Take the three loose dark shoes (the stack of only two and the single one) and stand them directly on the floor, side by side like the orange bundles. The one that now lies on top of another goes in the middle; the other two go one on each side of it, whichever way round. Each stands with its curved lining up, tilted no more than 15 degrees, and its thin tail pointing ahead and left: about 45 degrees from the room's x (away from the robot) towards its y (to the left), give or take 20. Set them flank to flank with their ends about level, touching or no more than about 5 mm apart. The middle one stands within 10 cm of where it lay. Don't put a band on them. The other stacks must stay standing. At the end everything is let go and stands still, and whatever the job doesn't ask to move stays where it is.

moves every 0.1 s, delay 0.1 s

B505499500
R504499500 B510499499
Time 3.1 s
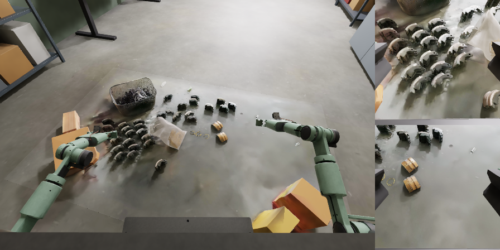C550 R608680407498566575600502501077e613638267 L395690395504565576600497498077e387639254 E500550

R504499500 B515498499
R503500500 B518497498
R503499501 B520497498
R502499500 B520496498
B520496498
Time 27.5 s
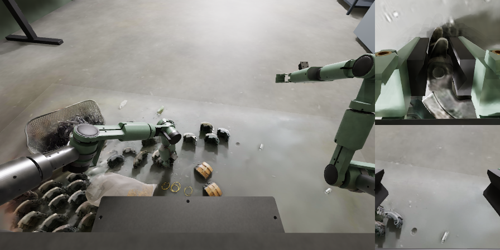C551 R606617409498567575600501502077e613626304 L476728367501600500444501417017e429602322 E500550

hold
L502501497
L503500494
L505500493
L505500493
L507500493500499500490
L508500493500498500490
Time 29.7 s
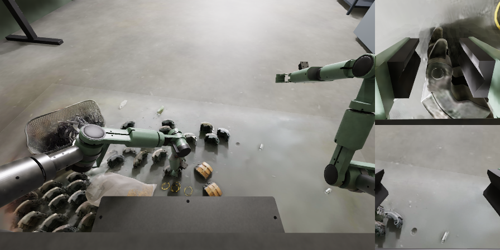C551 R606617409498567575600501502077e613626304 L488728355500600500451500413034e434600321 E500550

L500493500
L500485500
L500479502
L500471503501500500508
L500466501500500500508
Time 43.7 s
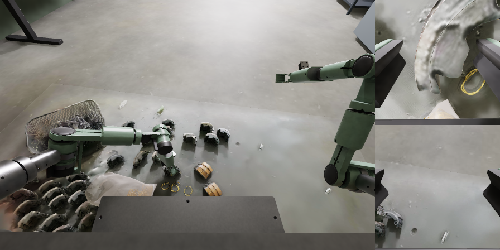C551 R606617409498567575600501502077e613626305 L474723355500600500569500427059e411607324 E500550

L500510499
L500510500
L500509500
L500506499
L500504499
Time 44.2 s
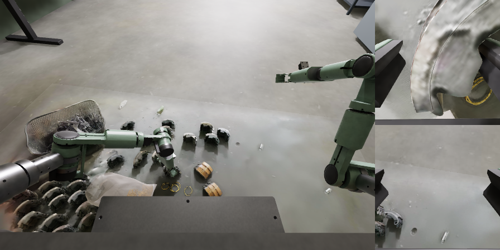C551 R606617409498567575600501502077e613626305 L474727355500600501569501427059e413608322 E500550

L500504500
L500505500
L500505500
L500503500
hold
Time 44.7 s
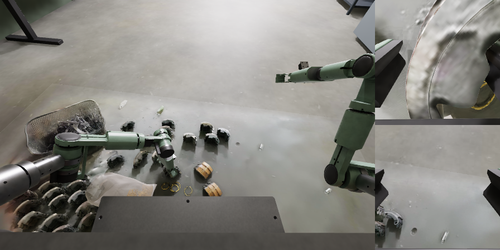C551 R606617409498567575600501502077e613626305 L474728355500600501569501427059e414609321 E500550

L500501499500499500461
L500501500500499500461
L500501500500500500470
L500500500500500500488
L500500500500500500488
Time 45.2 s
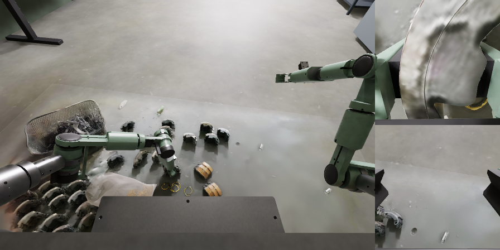C551 R606617409498567575600501502077e613626305 L475729354500600500569500427033e414609321 E500550

L500501500500500500488
L500497501
L500493501
L500488500
L501484500
L500490501
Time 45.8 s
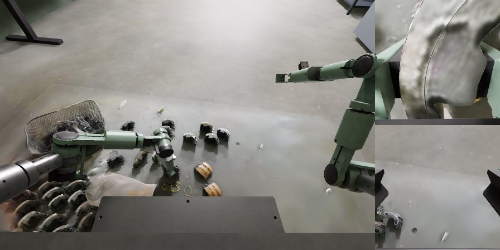C551 R606617409498567575600501502077e613626305 L474726354500600499569500427033e412608322 E500550

L500497501
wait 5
R497500501500499499500e500500500
R491500502501495497500e501501500
R482499504502490494500e502501499
R472498505503486492500e503501499
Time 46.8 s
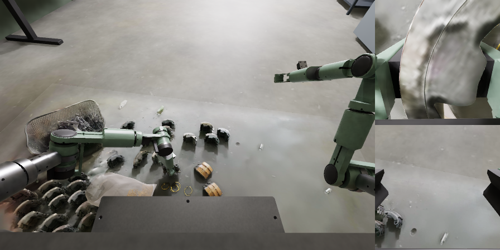C551 R602616409495565575600497509077e614626305 L474724354500600500569500427033e411607323 E500550

R462499504504481490500e505501499
R454500502505477487500e506501498
R448503499505475485500e507501499
R442506496506472485500e508501499
R437509491507469484500e509501498
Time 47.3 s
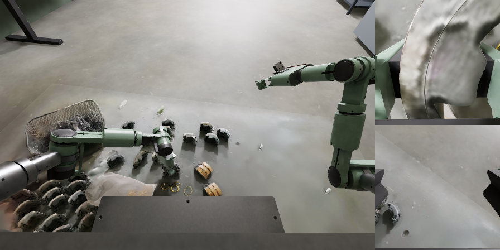C551 R580617410480562576586474544077e616626304 L474724354500600500569500427033e411607323 E500550

R434512484508468484500e510501498
R432517478508467484500e510501498
R433522472508465484500e511500498
R435525465508465485500e512500498
R439528459508466487500e513500497
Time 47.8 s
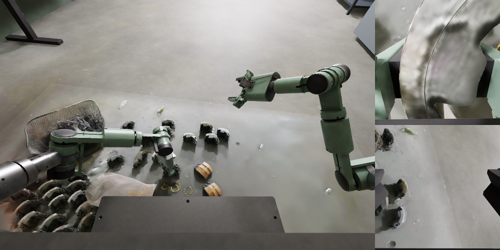C551 R544625399454561564533444576077e622626302 L474724354500600500569500427033e411607323 E500550

R443530454509466489500e513501496
R449532451508468491500e513500496
R456534448507469492500e513499497
R463533447507471494500e513499497
R469532448506473496500e513499497
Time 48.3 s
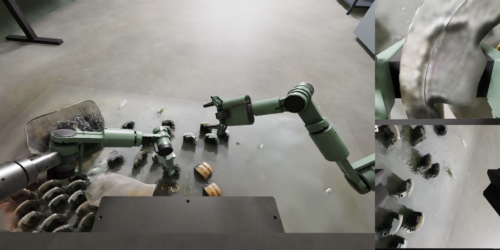C551 R517641373433563539474431567077e628626301 L474724354500600500569500427033e411607323 E500550

R475531450505475497500e512499498
R481529453505478498500e511498498
R486526457504481499500e511498498
R489523461503484499500e509498499
R493521466503486500500e508499498
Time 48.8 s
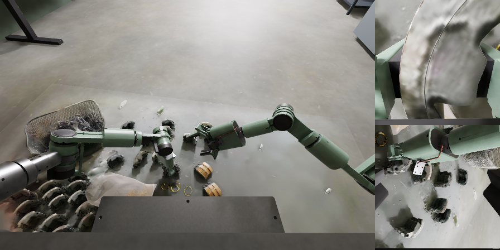C551 R505655348424563515447427543077e634625300 L474724354500600500569500427033e411607323 E500550

R495517472503488500500e508499498
R497513479502492500500e506499499
R499510485501494500500e505499499
R500506492500497500500e503500499
R500503497e501500499
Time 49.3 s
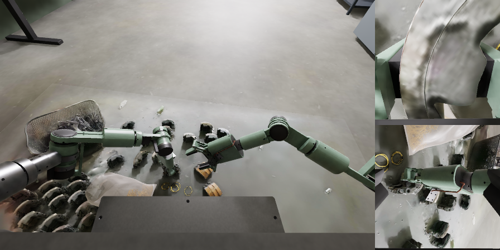C551 R503663336422563504441425530077e638624299 L474724354500600500569500427033e411607323 E500550

hold
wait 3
L501501501
L502501502
L502502503
L503502503
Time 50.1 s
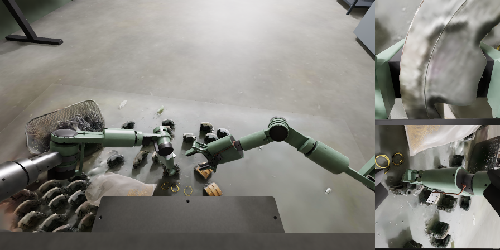C551 R503663336422563504441425530077e638624299 L474724355500600499569500428033e411607323 E500550

L501501501500497500490
L500501499500495500490
L499501499500495500490
L498501498500494500490
L498501498500494500490
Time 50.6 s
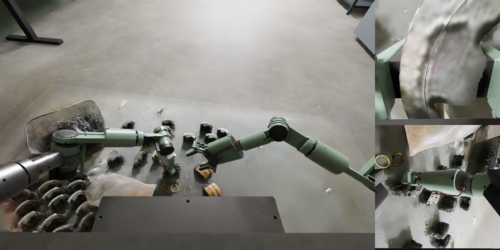C551 R503663336422563504441425530077e638624299 L475724355500600500574500432033e412608323 E500550

L498501498500495500490
L498501499500494500490
L498501499500494500490
hold
hold
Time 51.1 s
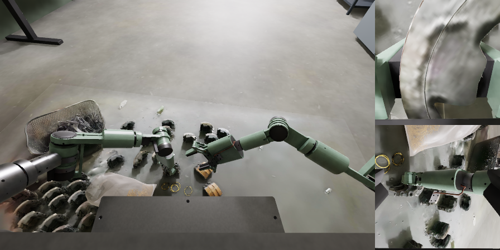C551 R503663336422563504441425530077e638624299 L474724354500600500580500441033e410608322 E500550

hold
hold
L500500500500500500516
L500500499500500500516
L500501500500500500514
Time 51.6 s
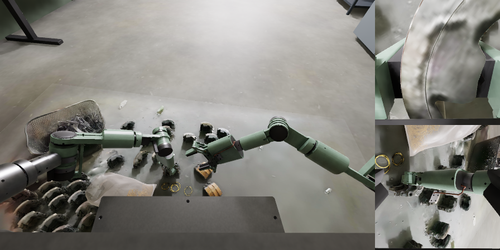C551 R503663336422563504441425530077e638624299 L474724354500600500580500440043e410608322 E500550

L500501500500500500505
L500502500
L500504500
L500505499500501500500
L500504499
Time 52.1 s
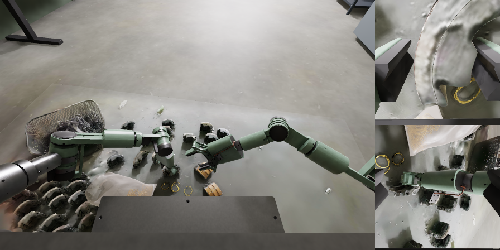C551 R503663336422563504441425530077e638624299 L474725355500600500580500440047e411608322 E500550

L501504499
L501505500500502500500
L500505500
L500504499
L500504499
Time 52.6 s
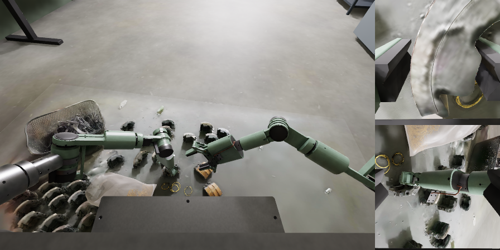C551 R503663336422563504441425530077e638624299 L474727355500600500579500439047e412609321 E500550

L500505499
L500505500
L501504500
L501502499
hold
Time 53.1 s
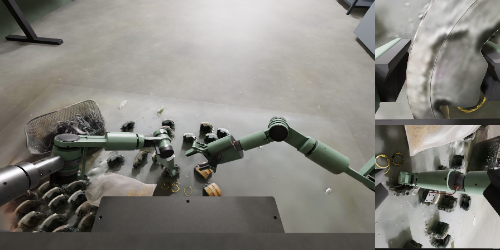C551 R503663336422563504441425530077e638624299 L474728355500600500579500439047e413610321 E500550

hold
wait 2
L500501500500502500473
L501501500500504500473
L501501500500502500481
L500501500500501500486
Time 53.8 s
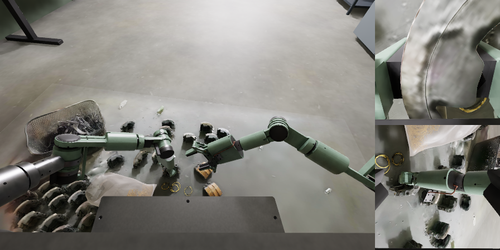C551 R503663336422563504441425530077e638624299 L474729355500600500577500436035e413610321 E500550

L500501500500501500486
L501501500500500500486
L501497500
L500493500
L500488500
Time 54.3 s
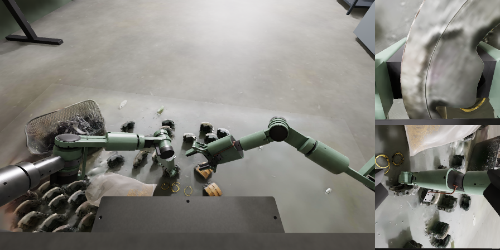C551 R503663336422563504441425530077e638624299 L474728354500600500577500436035e413609321 E500550

L500484501
L500490501
L500497501
hold
hold
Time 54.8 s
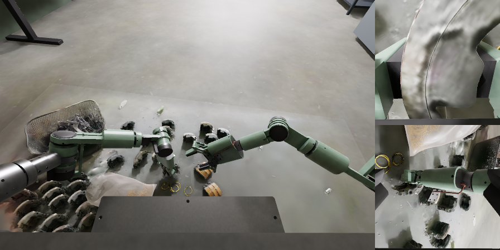C551 R503663336422563504441425530077e638624299 L474724353500600500577500437035e410607323 E500550

hold
L500484501500507500490
L500467501500513500490
L501461501501515500490
L501463501501515500490
L502476500500517500490
L502488500500518500490
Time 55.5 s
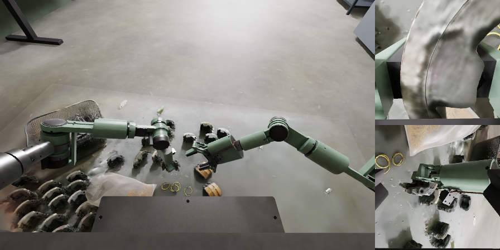C551 R503663336422563504441425530077e638624299 L474709353500600500559500419035e405601329 E500550

L504493499501517499490
L505494499502517498490
L505494499503516496490
L505494499504516495490
L505494498504516494490
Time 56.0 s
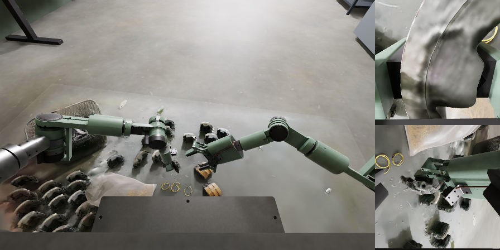C551 R503663336422563504441425530077e638624299 L477704352505600504528502404035e400598331 E500550

L506494497504517494490
L505494498504517494490
L505494499504516494490
L505494498504516494490
L505494498504516494490
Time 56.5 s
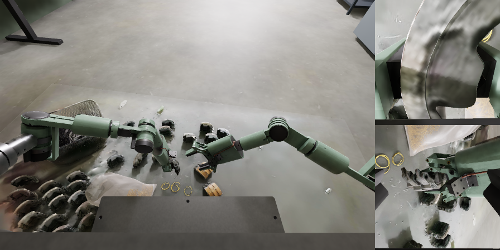C551 R503663336422563504441425530077e638624299 L480701351517598507500507400035e392597331 E500550

L505494498504516494490
L506494498504516494490
L506494498504516494490
L505494498504516494490
L505493498504516494490
